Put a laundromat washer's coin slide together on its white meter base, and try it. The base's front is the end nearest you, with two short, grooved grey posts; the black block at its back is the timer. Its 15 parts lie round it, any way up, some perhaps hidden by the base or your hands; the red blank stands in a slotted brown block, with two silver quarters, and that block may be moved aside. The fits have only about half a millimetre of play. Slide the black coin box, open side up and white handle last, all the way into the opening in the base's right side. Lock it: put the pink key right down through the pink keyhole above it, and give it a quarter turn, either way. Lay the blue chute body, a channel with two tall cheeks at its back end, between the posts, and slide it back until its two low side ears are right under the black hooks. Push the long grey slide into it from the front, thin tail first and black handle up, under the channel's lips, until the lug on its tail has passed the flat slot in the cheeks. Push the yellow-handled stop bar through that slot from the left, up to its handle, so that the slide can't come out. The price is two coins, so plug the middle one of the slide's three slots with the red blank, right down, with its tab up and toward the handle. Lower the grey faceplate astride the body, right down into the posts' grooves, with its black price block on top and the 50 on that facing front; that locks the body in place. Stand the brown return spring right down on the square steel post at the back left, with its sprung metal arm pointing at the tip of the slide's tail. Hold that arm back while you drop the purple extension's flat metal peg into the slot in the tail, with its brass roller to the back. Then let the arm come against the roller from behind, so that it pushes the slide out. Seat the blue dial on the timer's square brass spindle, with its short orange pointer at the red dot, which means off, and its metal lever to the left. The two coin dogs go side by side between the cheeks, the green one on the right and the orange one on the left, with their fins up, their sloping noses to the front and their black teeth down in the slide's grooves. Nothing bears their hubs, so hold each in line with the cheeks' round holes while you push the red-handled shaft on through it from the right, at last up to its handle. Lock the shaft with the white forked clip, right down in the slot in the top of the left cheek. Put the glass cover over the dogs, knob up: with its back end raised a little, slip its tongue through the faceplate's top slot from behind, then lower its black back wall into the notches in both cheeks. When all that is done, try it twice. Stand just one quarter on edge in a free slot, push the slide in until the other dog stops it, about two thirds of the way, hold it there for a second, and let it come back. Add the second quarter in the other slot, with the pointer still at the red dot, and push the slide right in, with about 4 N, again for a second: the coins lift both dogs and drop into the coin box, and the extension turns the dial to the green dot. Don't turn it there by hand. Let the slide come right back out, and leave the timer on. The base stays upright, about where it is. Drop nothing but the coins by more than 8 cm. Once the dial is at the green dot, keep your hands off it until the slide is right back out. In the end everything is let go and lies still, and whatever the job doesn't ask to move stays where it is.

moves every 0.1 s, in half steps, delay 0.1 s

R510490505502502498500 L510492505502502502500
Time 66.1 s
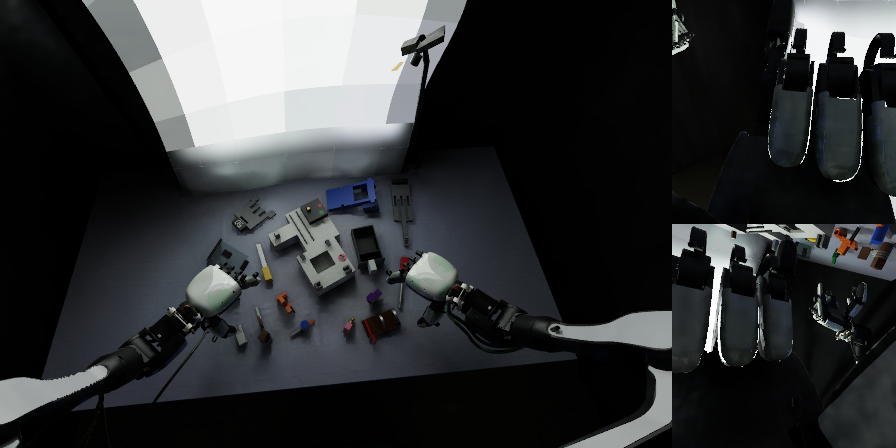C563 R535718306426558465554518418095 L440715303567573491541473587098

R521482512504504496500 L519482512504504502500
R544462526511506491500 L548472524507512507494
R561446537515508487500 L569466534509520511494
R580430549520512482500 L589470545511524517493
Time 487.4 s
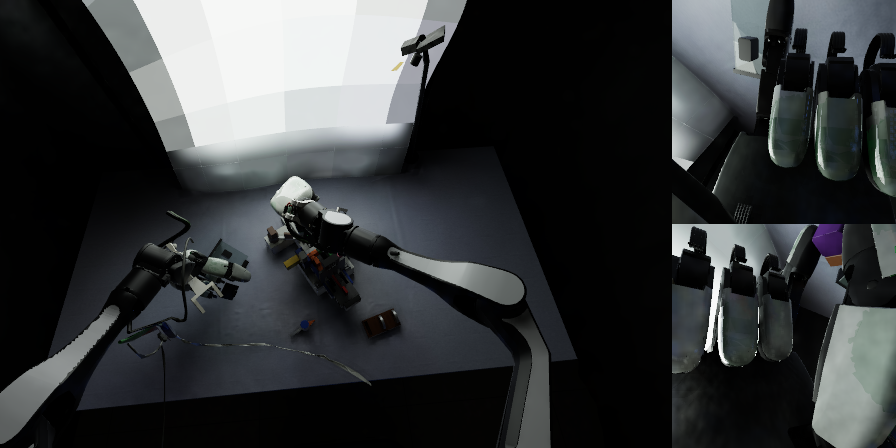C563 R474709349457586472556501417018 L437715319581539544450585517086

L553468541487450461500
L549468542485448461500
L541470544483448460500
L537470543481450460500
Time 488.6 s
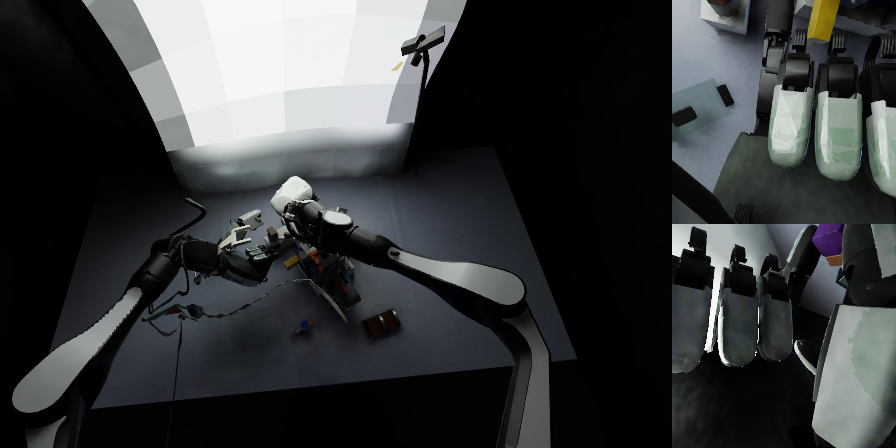C563 R474709349457586472556501417018 L453706344520532593542583462086

L505554531467452465500
L502564528467452465500
L505542516480474478500
L505516506495492494500
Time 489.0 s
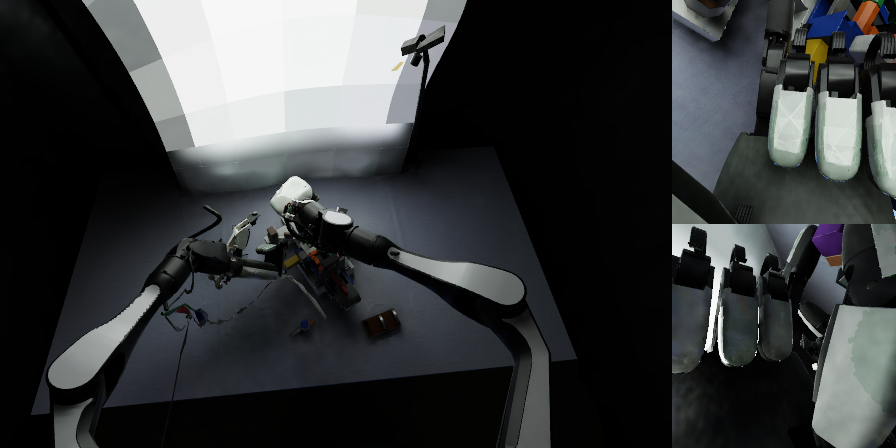C563 R474709349457586472556501417018 L454717348502549587568563463086

L502498504
hold
hold
hold
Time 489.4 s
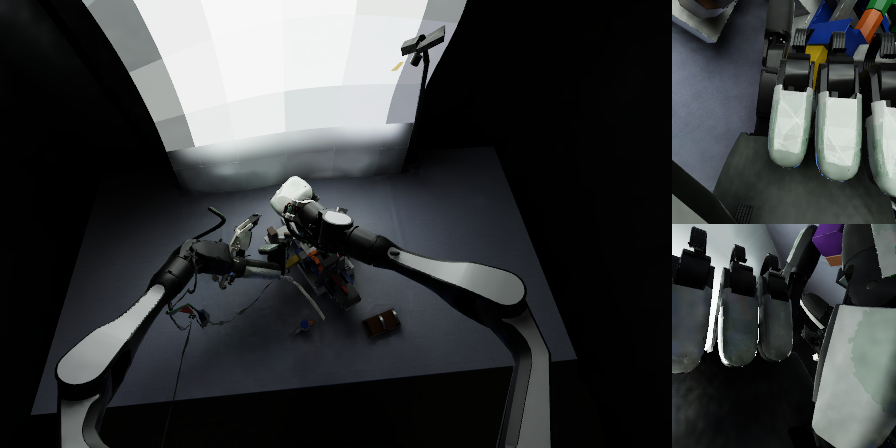C563 R474709349457586472556501417018 L454717348502549587568563463086

hold
L502496504
R498502500 L503494506
R498508500 L503494512
R498514498 L502498518
R500516498 L504500520
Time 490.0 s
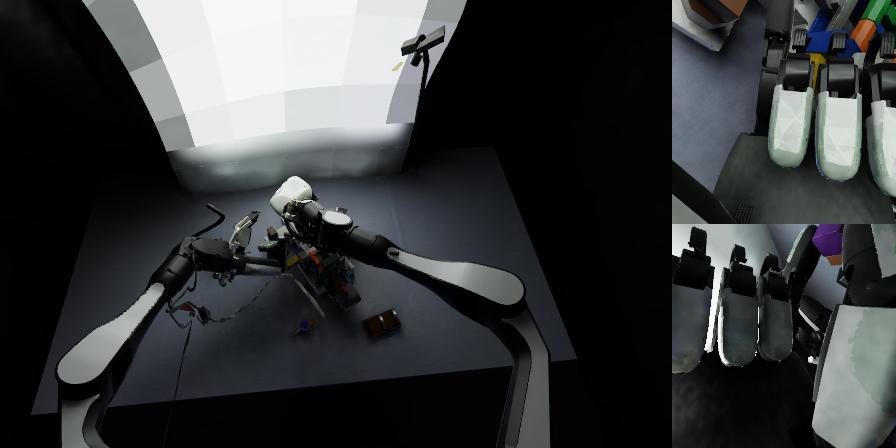C563 R474709350457586472556501417018 L454715351502548588569563464086

R502518498 L506502519
R502516500 L506500519
R502514500 L504498520
R500514500 L504498522
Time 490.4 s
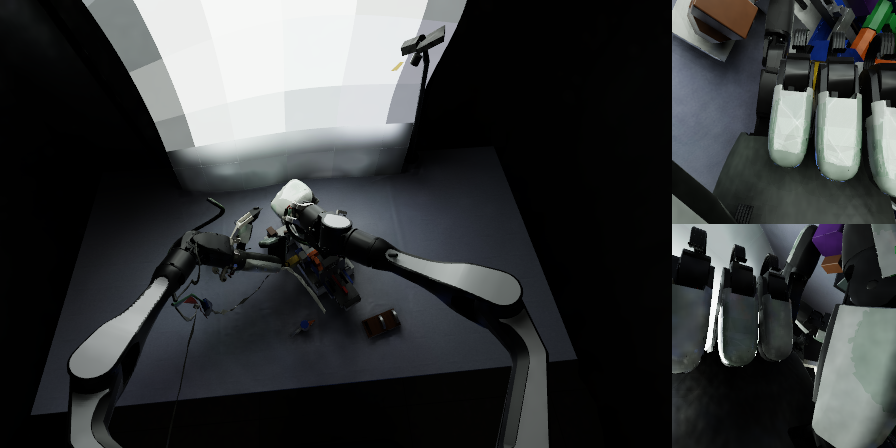C563 R474712349457586472556501417018 L454716352503550587568563462086

R500514500 L504498524504498498500
R500512500 L502496520
R500508498 L501496514
R500504498 L499494510
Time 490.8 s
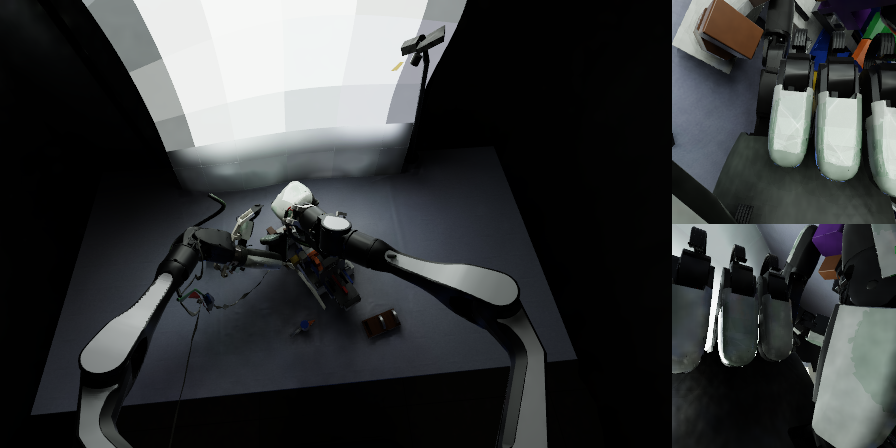C563 R474714349457586472556501417018 L455717355503550587568563462086

L499494510
L499494510
L499494510
L500496506
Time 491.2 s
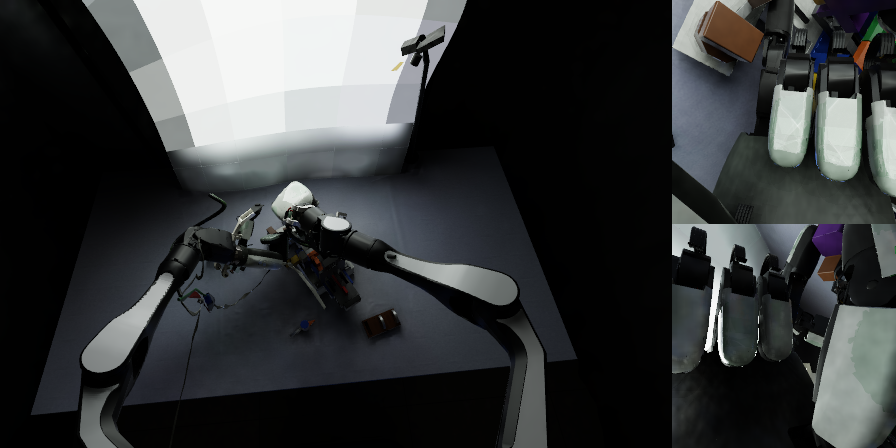C563 R474714349457586472556501417018 L455717355503549587568563462086

L498496504
L498496504
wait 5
R502504500498500500490
R506508500494500500490
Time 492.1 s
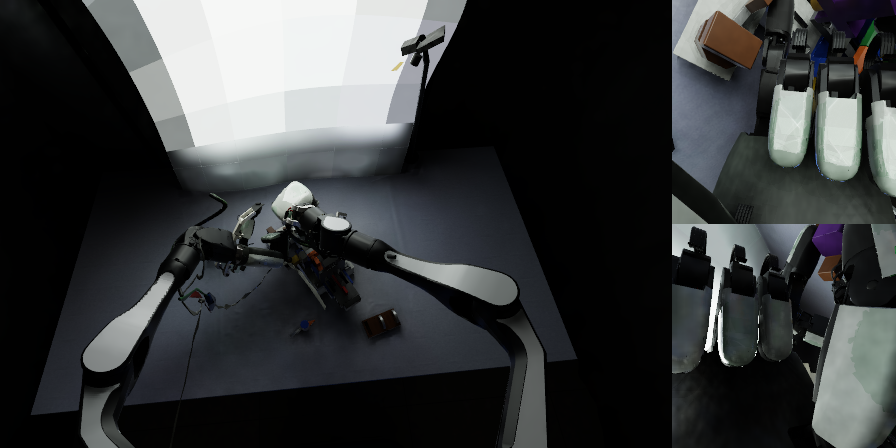C563 R474714349457586472556501417018 L455716356503549587569563463087

R504506500
R504500504
hold
hold
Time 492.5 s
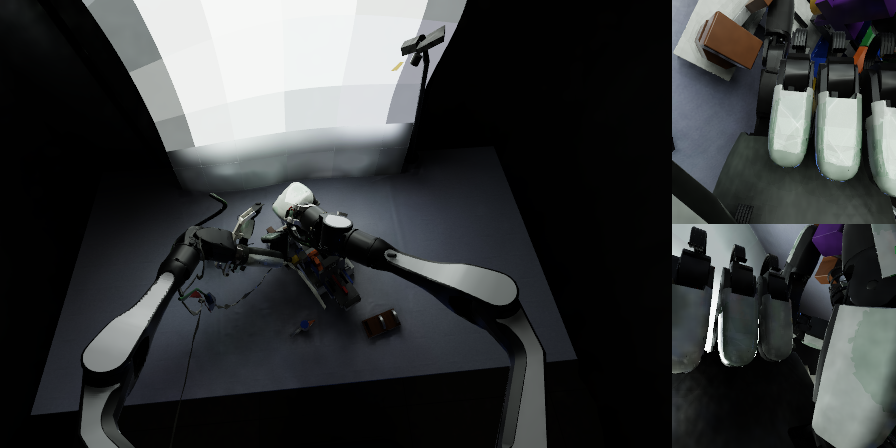C563 R474715349458585470556498417018 L455716356503549587569563463087

hold
R502496504
R501492508
R501496506
R500502502
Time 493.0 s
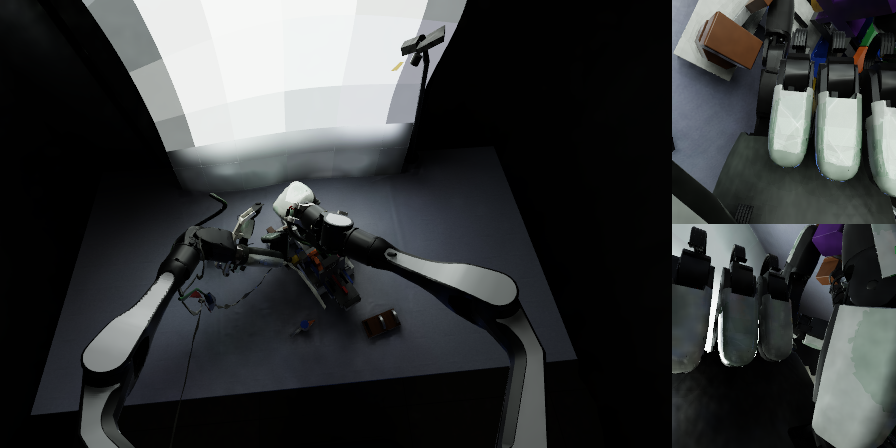C563 R475715350458585469556498417018 L455716356503549587569563463087

R500506498
R500510498
R500510498
R498510498
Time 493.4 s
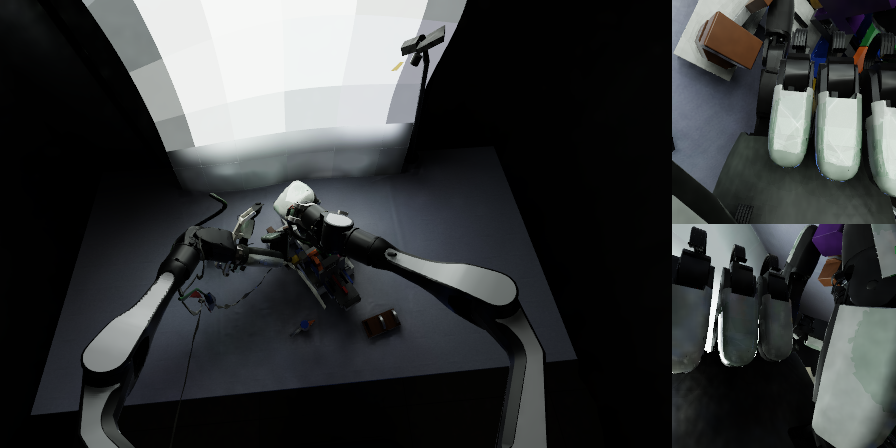C563 R475715350457585470556499417018 L455716356503549587569563463087

R500512498
R500512498
R500508498
hold
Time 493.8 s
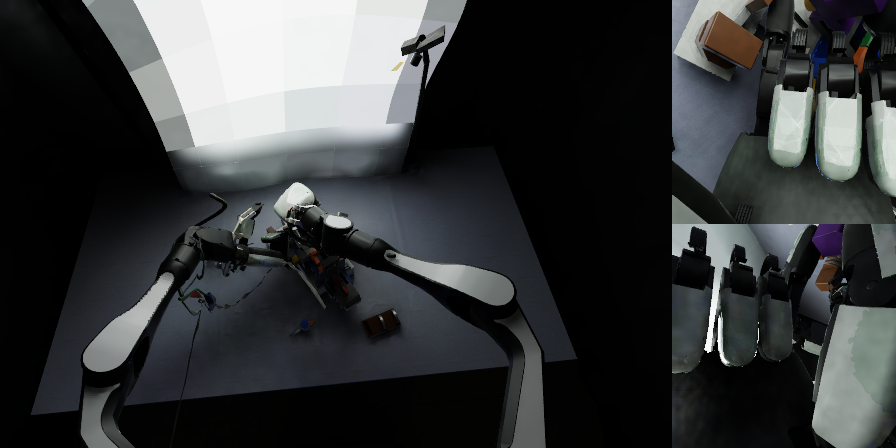C563 R475717350457585470556499417018 L455716356503549587569563463087

hold
hold
R500504498
R500506498
R500510498
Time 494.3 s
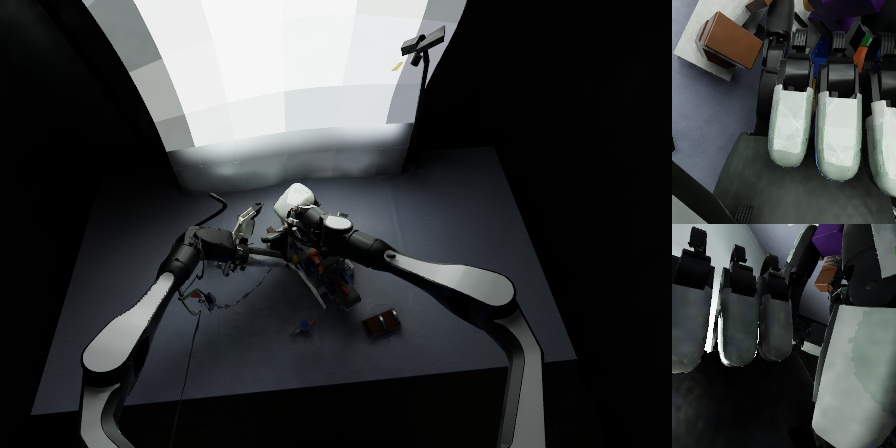C563 R475717350458585470556499417018 L455716356503549587569563463087

R500512498
R500508500
hold
hold
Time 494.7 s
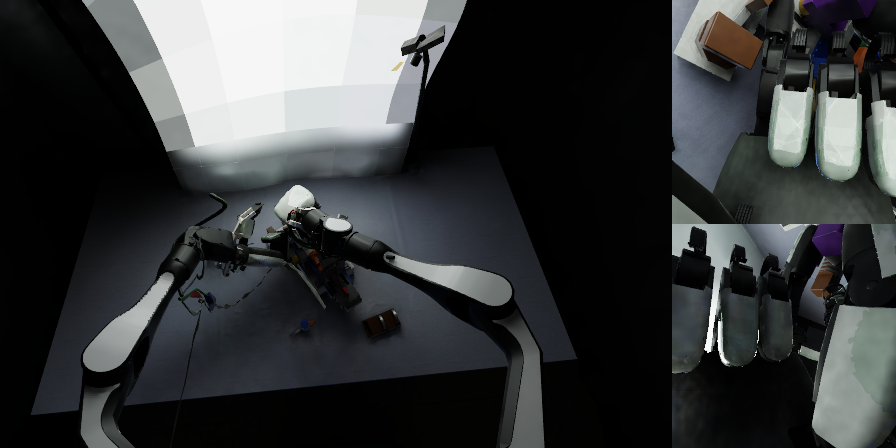C563 R475719350457585470556499417018 L455716356503549587569563463087

hold
R500500500500500500519
R502500500500500500519
R502500500500500500515
R500500500500500500509
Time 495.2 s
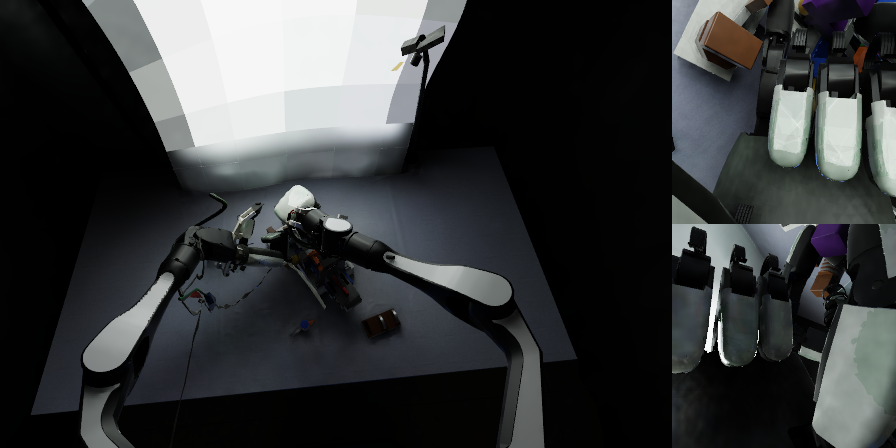C563 R475719350458585470556498417025 L455716356503549587569563463087

R500500500500500502507
R500500500500500500505
R502498500500500500505
hold
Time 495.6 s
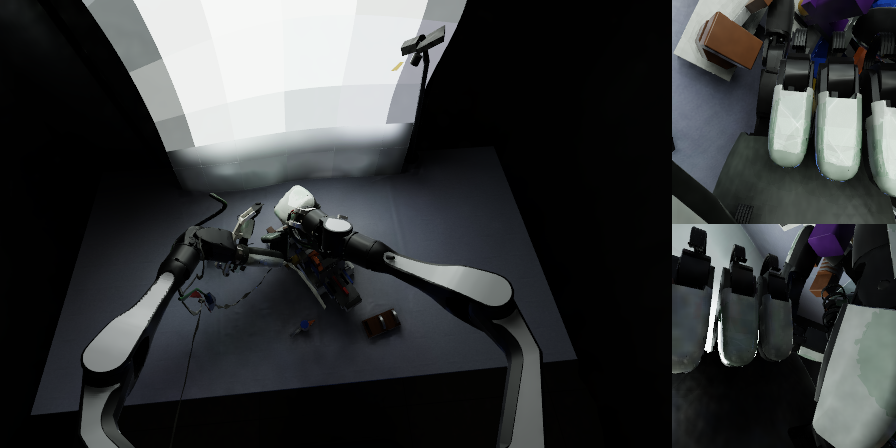C563 R475719350457585470556499417027 L455716356503549587569563463087

R500494500
R502488502
R504478500
R506470497
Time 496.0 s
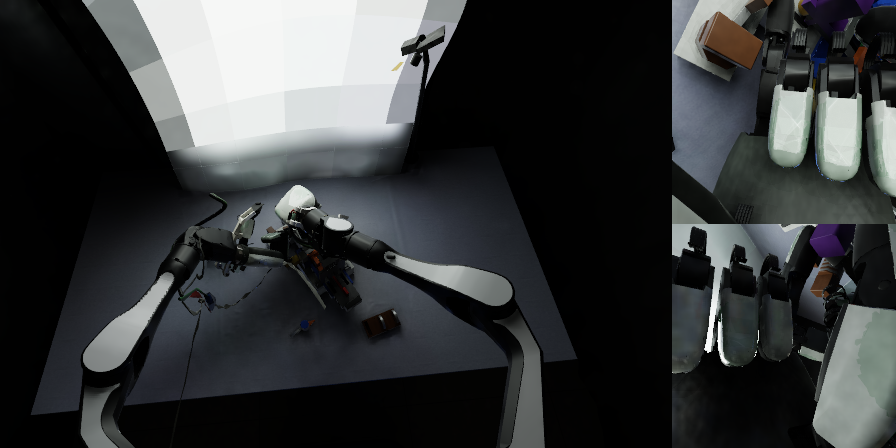C563 R475718350457585469556498417027 L455716356503549587569563463087

R507450489
R511436483
R509452489
R504478496
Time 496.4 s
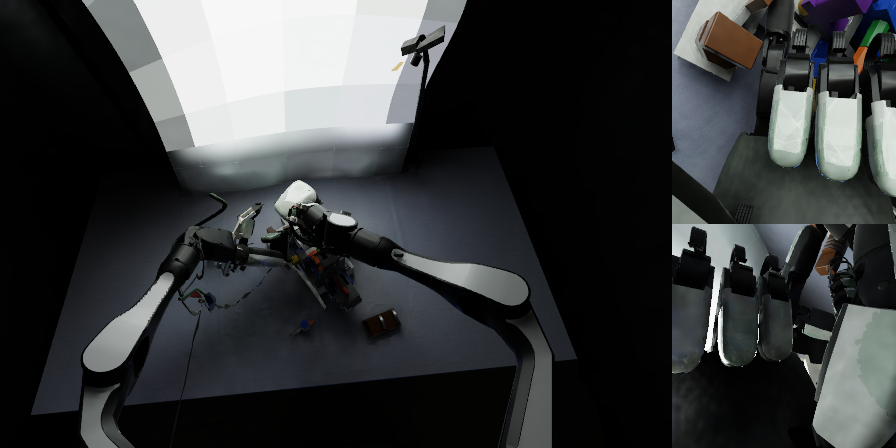C563 R476710348457585469556498417027 L455716356503549587569563463087

R504496500
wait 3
L498502496
L497504492498500500500
L495504488
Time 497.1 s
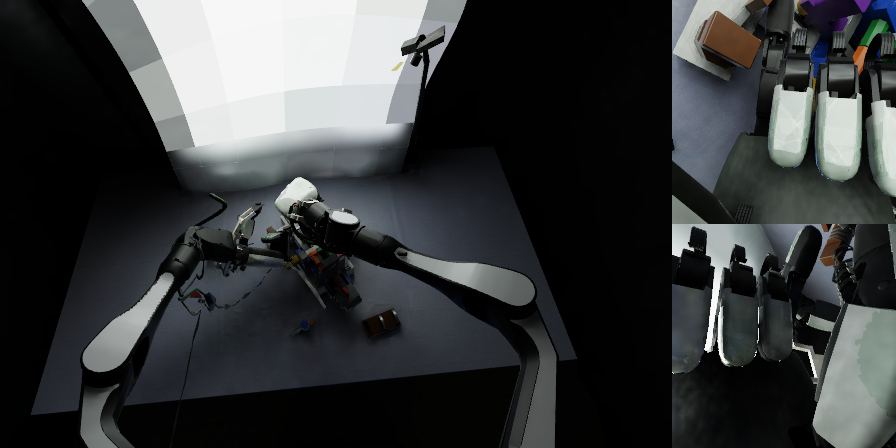C563 R477708348457585470556499417027 L455716355503549587569562463087

L495504486
L493504483
L491506483
L489506483
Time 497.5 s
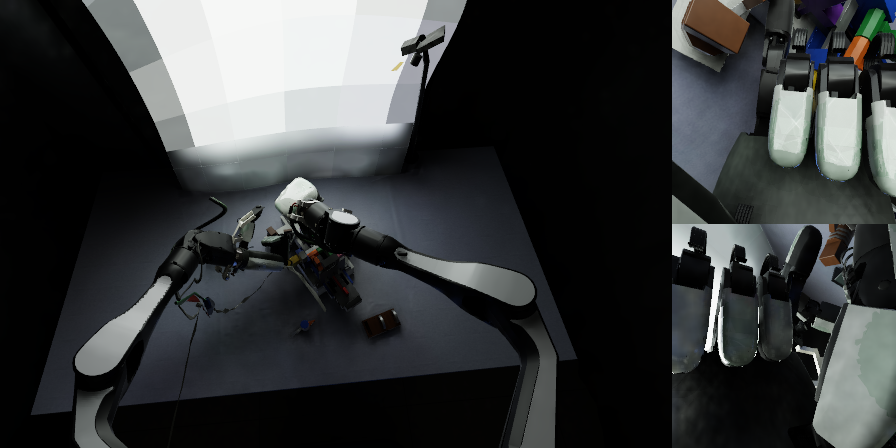C563 R477708347457585470556499417027 L456716353504549587569562462087

L490506481
L484508473
L481510464
L481514458
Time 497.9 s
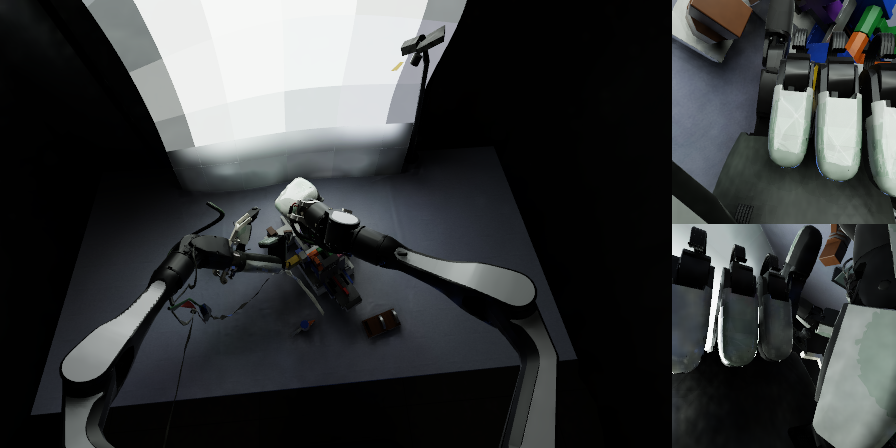C563 R477708348457585470556499417028 L453714352501547588570562466087

L487516459496504504500
L495514463494504501500
L497512468494504501500
L499514468496506502500
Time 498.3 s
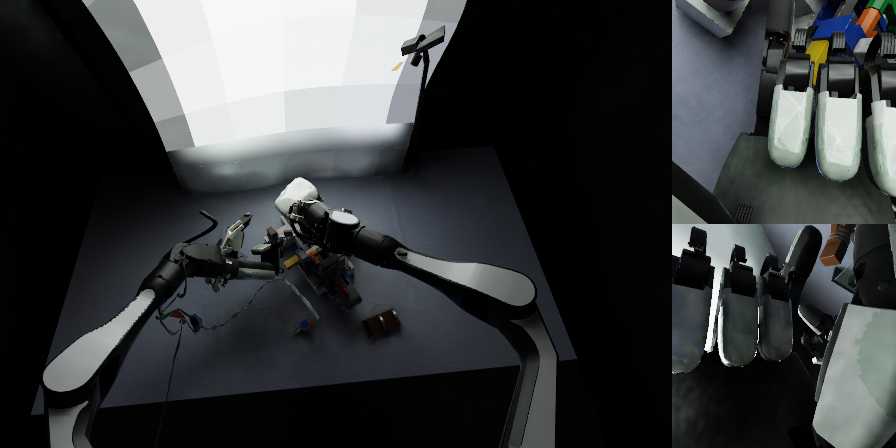C563 R477708347457585470556499417028 L449714347500547588570563467087

L498516470496506502500
L498516470494504501500
L498514470494504501500
L502514474494506501500
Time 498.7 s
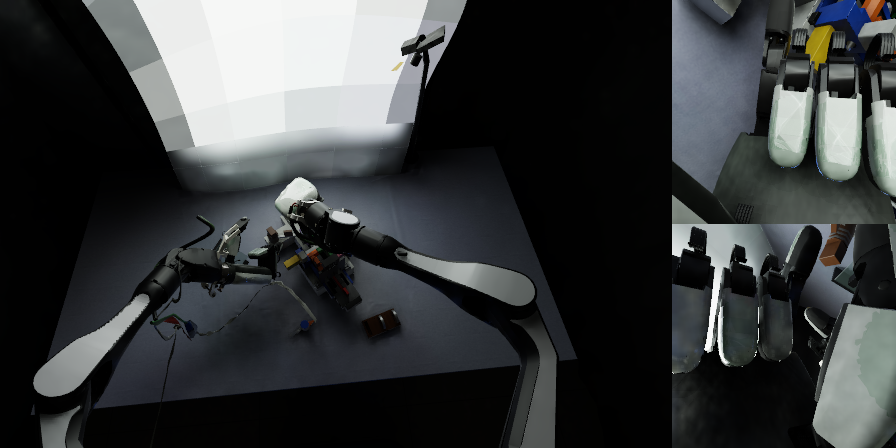C563 R477708347457585470556499417028 L448715344500547588570563467087

L504514480496506502500
L507514483496506502500
L507514483494506501500
L509514483494506501500
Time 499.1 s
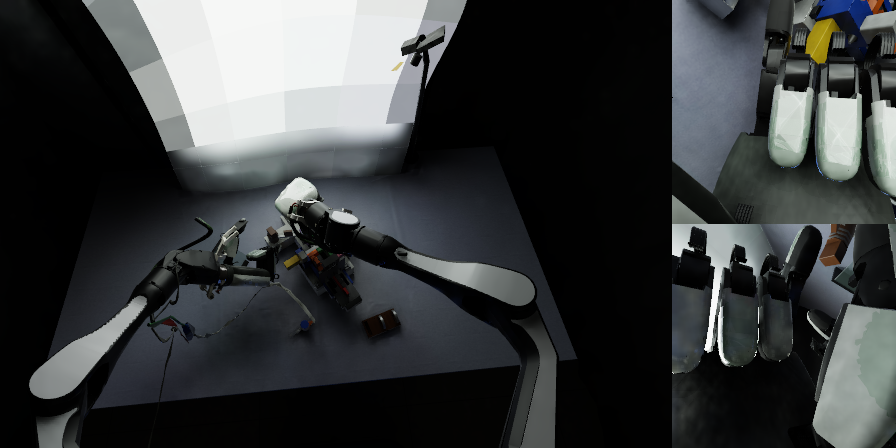C563 R477708347457585470556499417028 L447714344500546589570563467087

L509514483494504501500
L507512487
L505506490
L500504496
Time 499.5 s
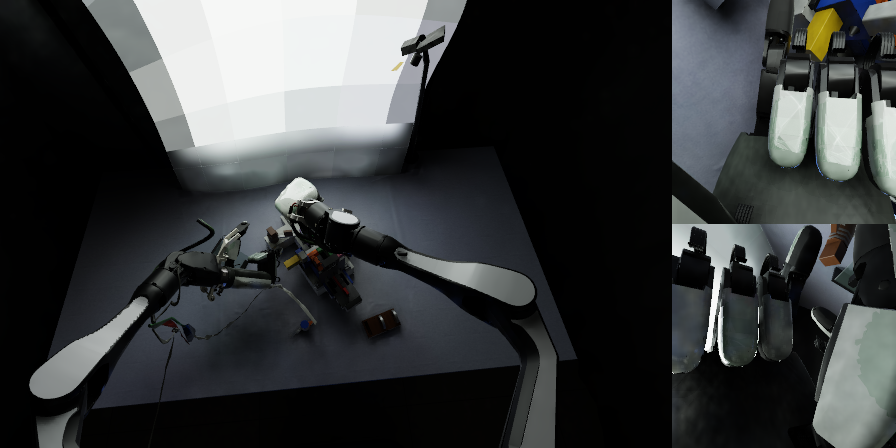C563 R477708347457585470556499417028 L448716342501548588569563465087

hold
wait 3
R520494500500502498500 L510478501504504498500
R538490499498506496500 L520454504508508499500
R574492500495510492500 L530422502516514499496
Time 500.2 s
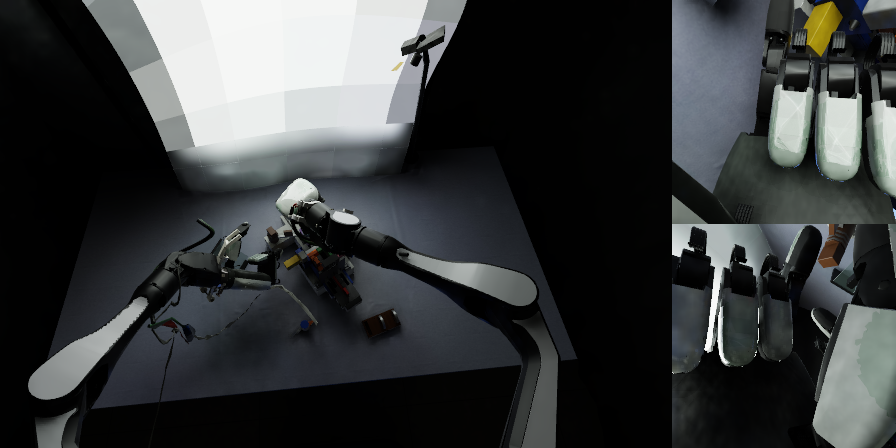C563 R478708347458585470555498417028 L449714342503547588568563464087

R598494500493512487500 L534404499522518500500
R619506498491516485500 L537396489530524500495
R629518495491516485500 L542392483536528503500
R633520489493516483500 L546400476544532506492
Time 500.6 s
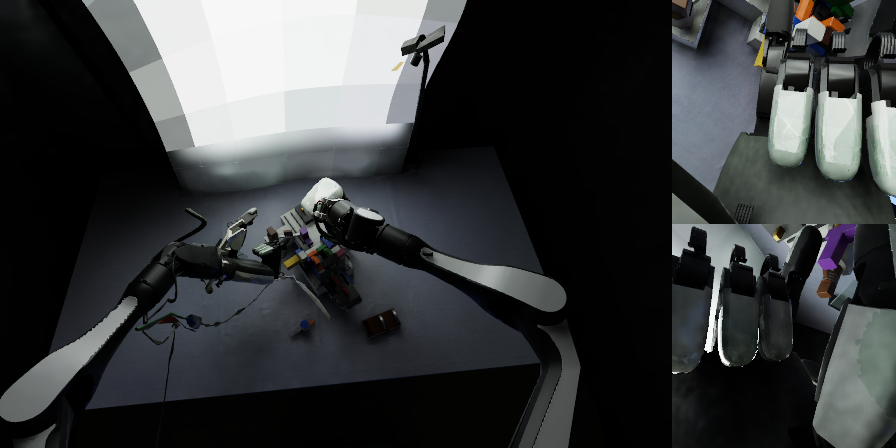C563 R498708346464588468548488413028 L458694341518529594562571466086

R636522485493516483500 L551406470550534506493
R634518483493514483500 L553426462551536508491
R632516481493514485500 L554438458553538508494
R632512477493516485500 L554460450553538510493
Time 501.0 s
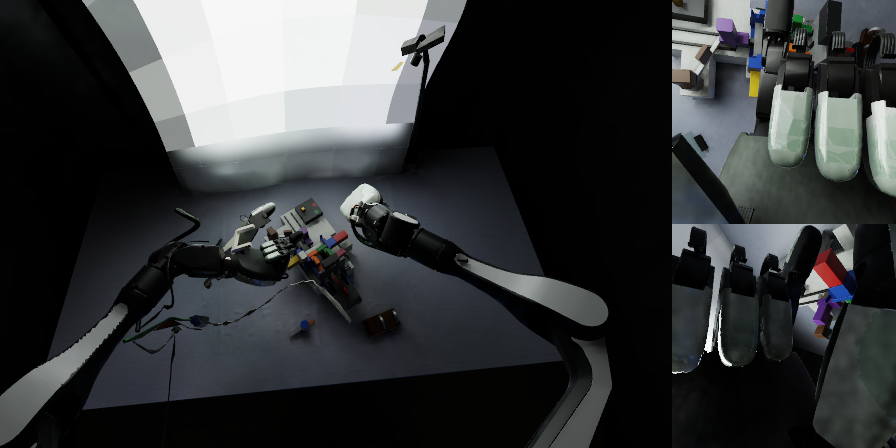C563 R519712343470590467540481411028 L468680334541501591551583477077

R633508475493514483500 L553474446551536510495
R633504471494514481500 L551482442551536510493
R631502469493516483500 L549488440553534510494
R629498467493514483500 L545496440553534512493
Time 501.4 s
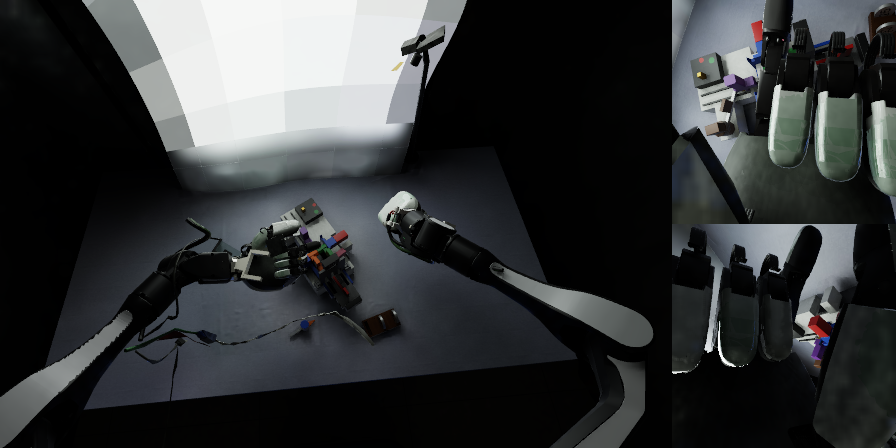C563 R546714337478591465529472409028 L480674321568470567539592502068

R629496465496514482500 L543502437551534512495
R628490462496514482500 L537510437551534512493
R628488458496514482500 L536516435553534514495
R626482456496514482500 L531524436553532514493
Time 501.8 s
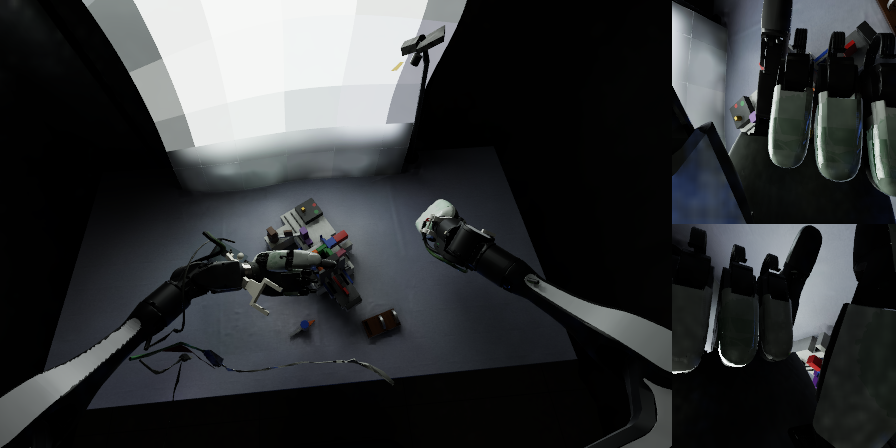C563 R568713331486592463518466408028 L488676308586459531533590528061

R626478456496514480500 L527528438553532516494
R622474454496514482500 L523536442551530516492
R620472452496514480500 L521538444553532518495
R619466450498514480500 L516544447550530520493
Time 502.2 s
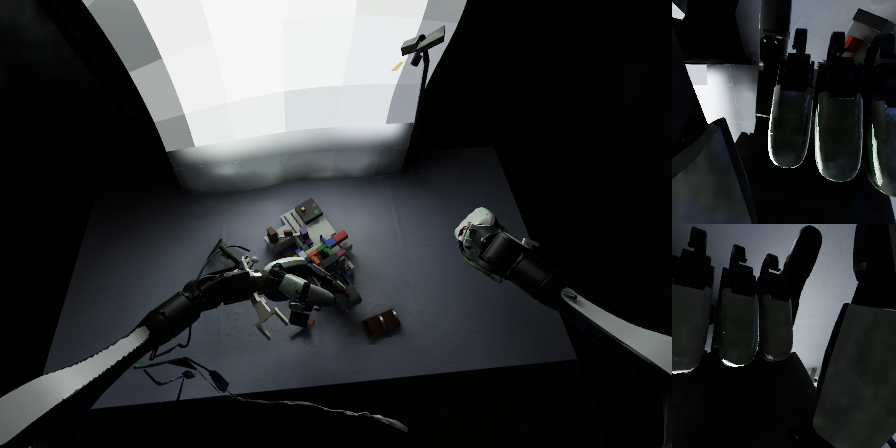C563 R588709323495592461509461408028 L492683296593464498532580551054

R617462449498512478500 L514548449552532520495
R615456447498512478500 L508554452552532520493
R615452445498512476500 L505554458550530522495
R611448443498512476500 L501552466548528522494
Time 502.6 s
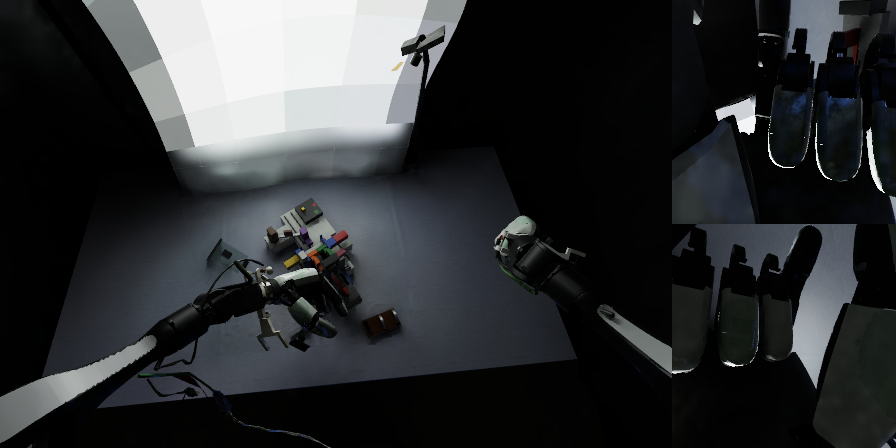C563 R611701313507591459495459409028 L493695286592491463535559573045

R609444443496512474500 L497556468552532524495
R601442442498512474500 L494554477550530524500
R597440442498512474500 L492552481550530524500
R587446445498510474500 L487550487552530526500
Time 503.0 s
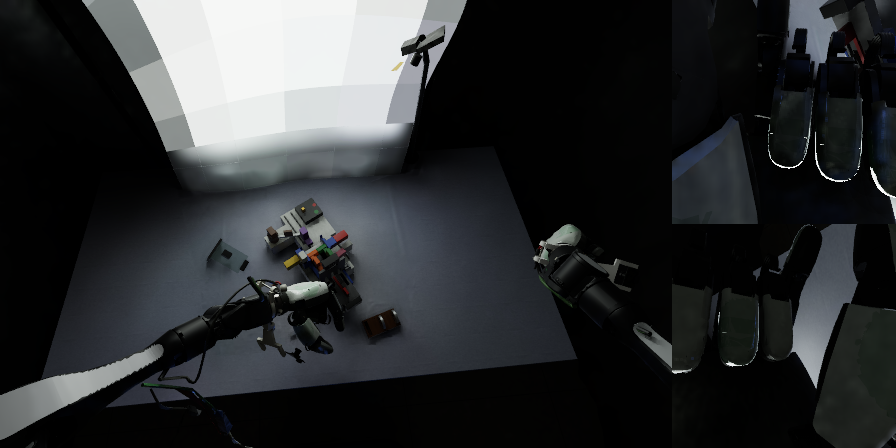C563 R628693304518588456483459410028 L491705281581521446543539581041

R578454450498508474500 L485550491550530526500
R557476463494502475500 L482544499552530528500
R545494470490498477500 L482540504552530528500
R524502482489494485500 L483534509550528528500
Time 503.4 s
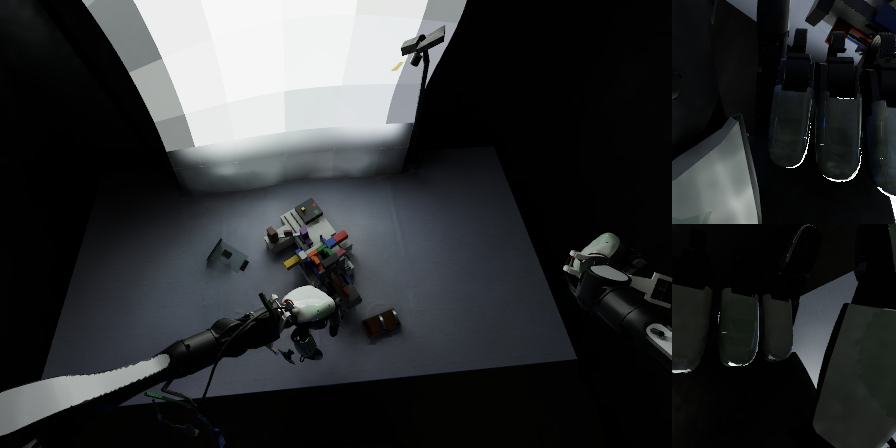C563 R641687296526587458470465411028 L486717281556563446559516580041

R511502489487492491500 L483530511548526528500
R500504496 L485526511546522528500
R498504500 L483526515548524530500
L483524517548524530500
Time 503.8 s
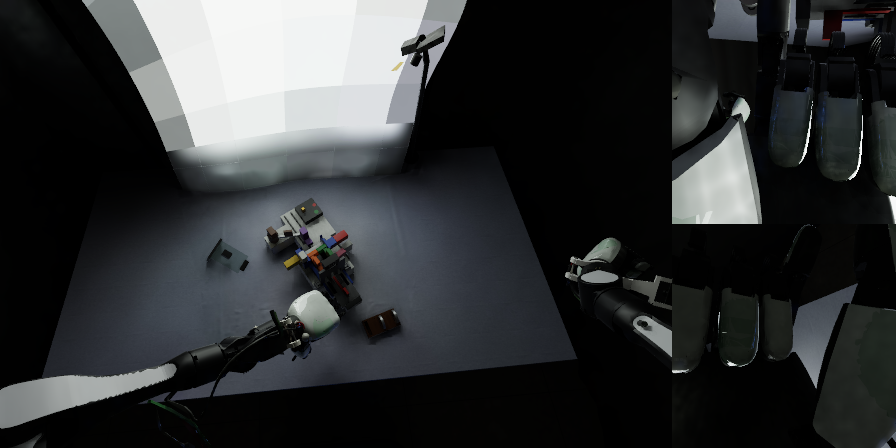C563 R643686294531583454471462412028 L481722285533587463570504571041

R498504500 L482524519548526530500
L484524521550526530500
L484526525551526532500
L495518512529514516500
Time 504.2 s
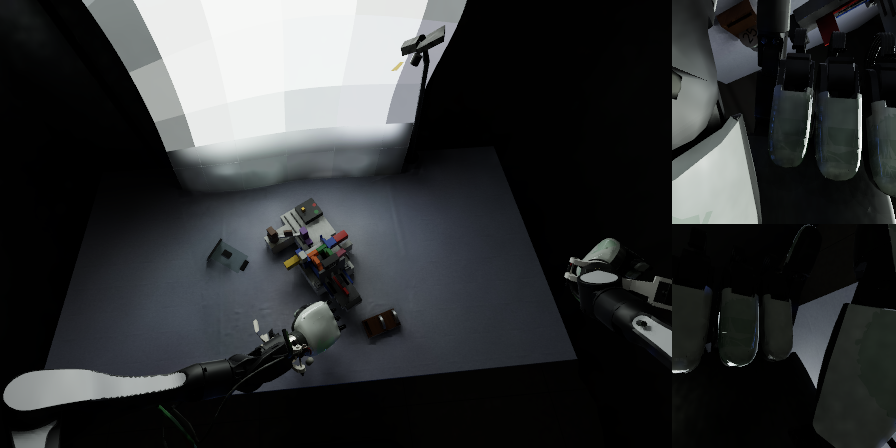C563 R643687294530583454472461412028 L476728290502600499584499554041

L504508498506504502500
hold
L500498504
L500498504
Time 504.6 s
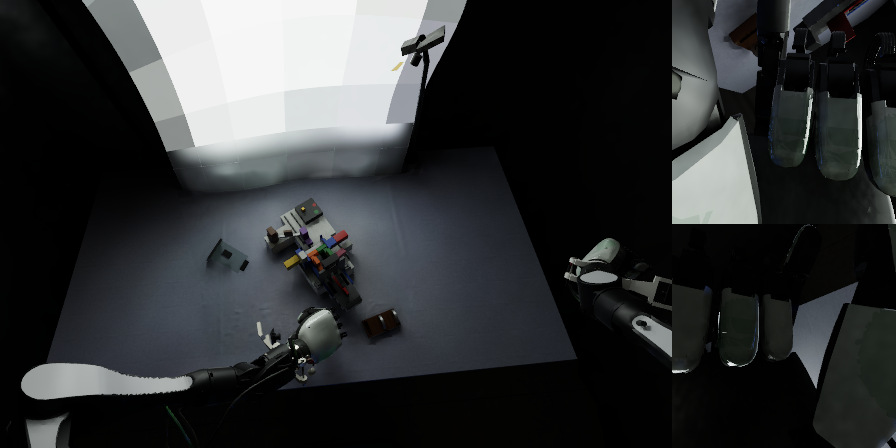C563 R643687294531583454472461412028 L477729289501600501585498552041

L500498504
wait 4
L498510506
L495520512
L491534517
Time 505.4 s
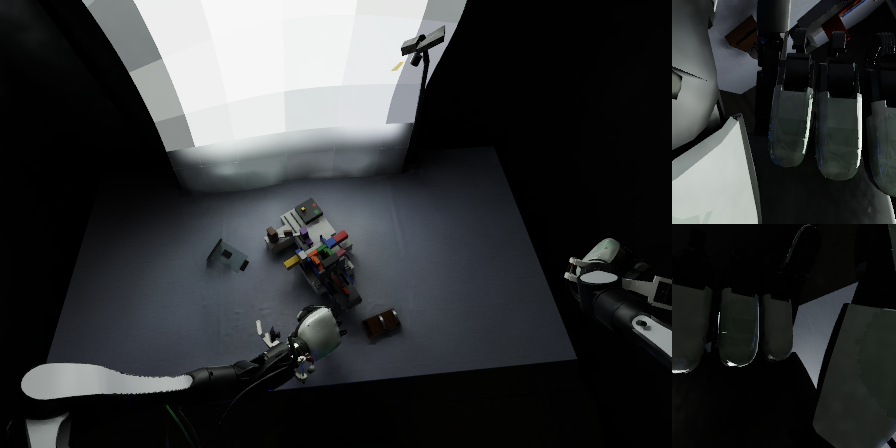C563 R643687294531583454472461412028 L476730292502600502585498553041

L488542519
L491538517
L493528515
L500516506500500500461
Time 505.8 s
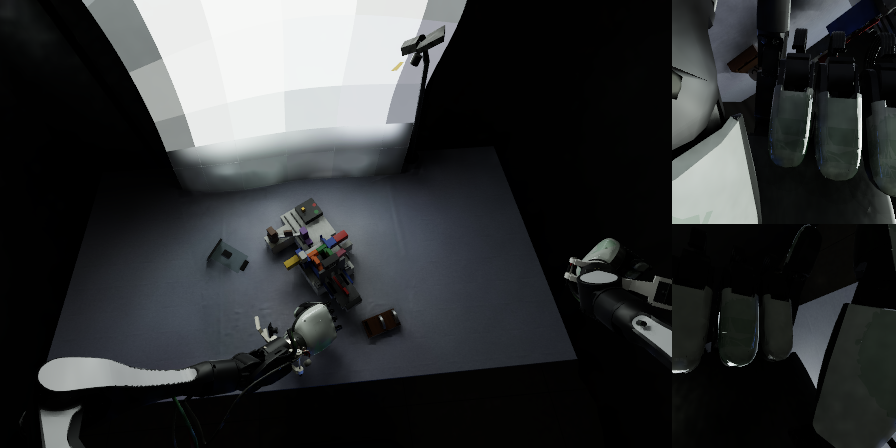C563 R643687294531583454472461412028 L474736295501600501585498553041

L500508500500500500461
L502502496500500498477
L502502496500502500486
L500502498500502500486
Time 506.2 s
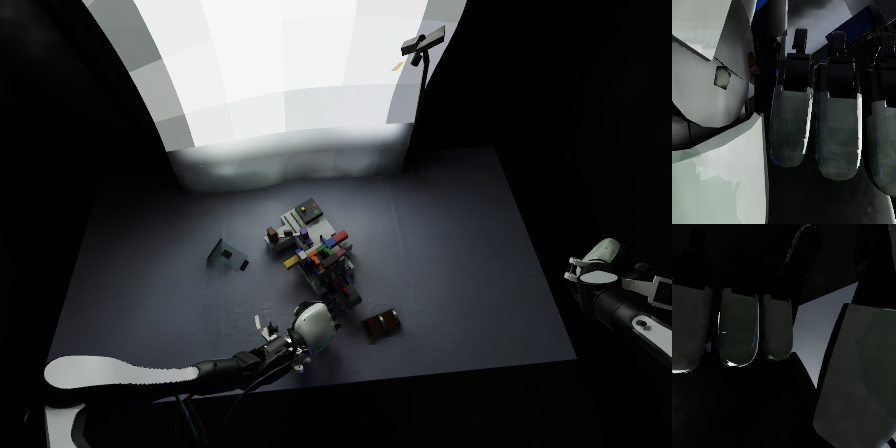C563 R643687294531583454472461412028 L474737295502600502585498553018

L500502498500500500486
L500498500
L502492498
L502482500
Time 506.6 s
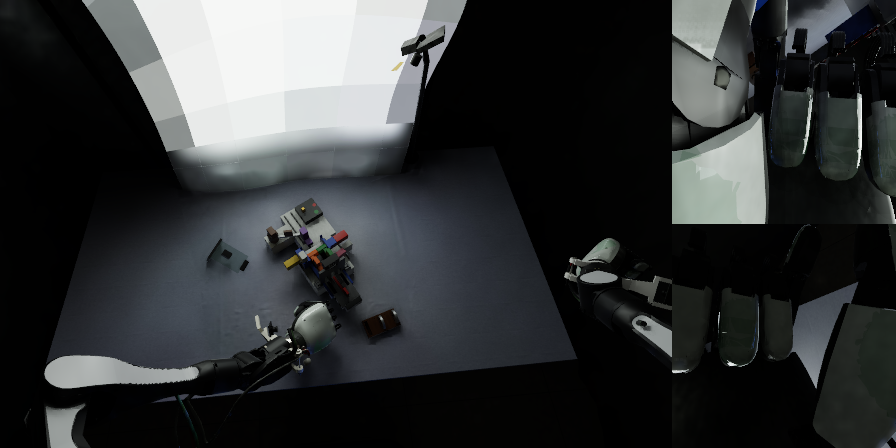C563 R643687294531583454472461412028 L474737295501600502585498553018

L502472498
L500454500
L498440500
L498458502
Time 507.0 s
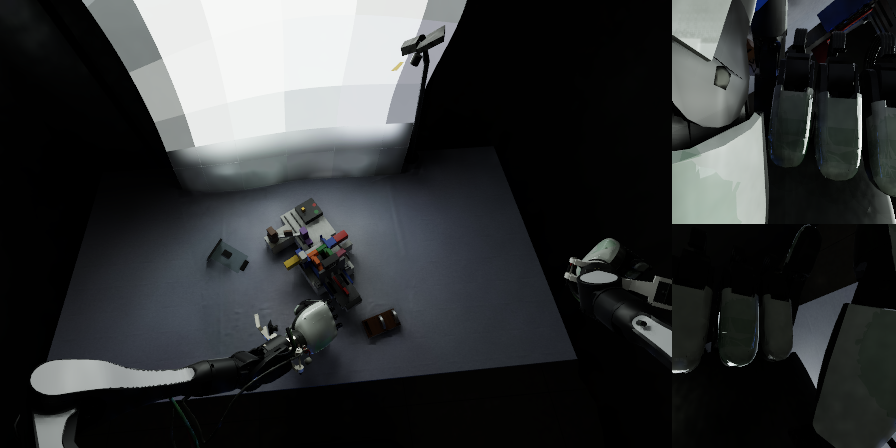C563 R643687294531583454472461412028 L474731295501600502585498553018

L496484500
L496500498
hold
hold
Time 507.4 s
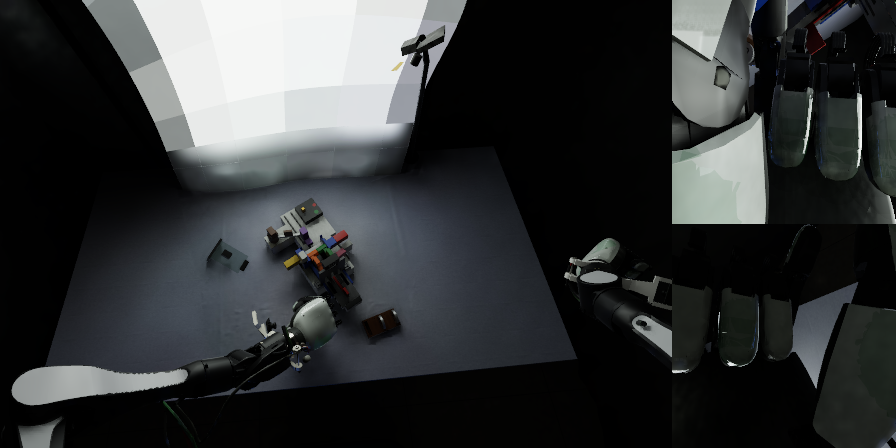C563 R643687294531583454472461412028 L474727295502600502584497553018

hold
L495492508502498498490
L491484515504494498490
L479464536508486495490
L471448554511480491490
L453436578519474490490
